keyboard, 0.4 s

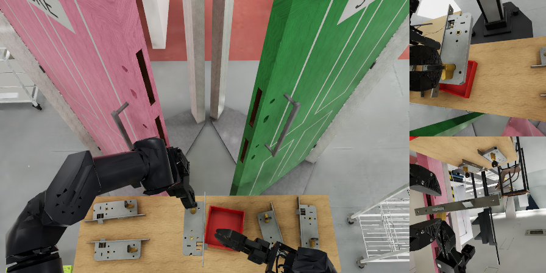R 38 1086 186, -92 -4 39, 10 -99 12, 42. L -42 1036 267, 28 92 -26, 1 26 96, 6. Camera 1148, 0 90 44, 100 0 0

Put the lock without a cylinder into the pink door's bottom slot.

R> a3 r1 x1 L> x6
